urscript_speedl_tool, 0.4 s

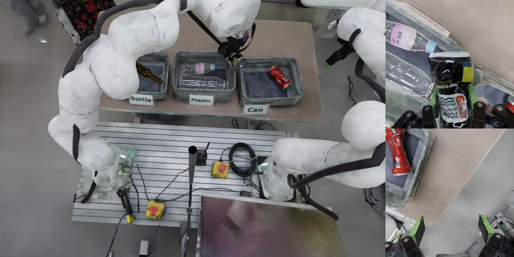R 615 815 586, 0 100 0, 85 0 53, 87. L 181 851 650, -1 100 7, 80 -3 59, 45. Camera 1004, 1 94 33, 100 -1 0

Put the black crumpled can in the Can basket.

speedl(in_tool([-0.004, 0.003, -0.002, 0.00, 0.00, 0.00]), a=5) # right
rq_move(1) # right
speedl(in_tool([-0.255, 0.113, 0.050, -0.27, 0.14, 0.97]), a=5) # left
rq_move(241) # left
